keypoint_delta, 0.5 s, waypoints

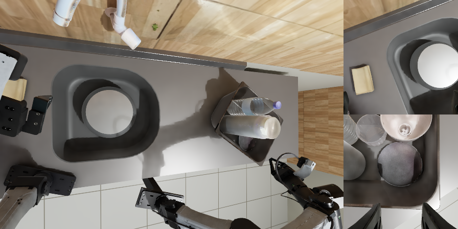R 657 502 -203, 25 85 45, 85 3 -52, 41. L -165 398 47, 16 88 45, 93 1 -36, 98. Camera 719, 35 94 0, 94 -35 0

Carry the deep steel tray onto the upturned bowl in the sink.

R601594523517489510506491510
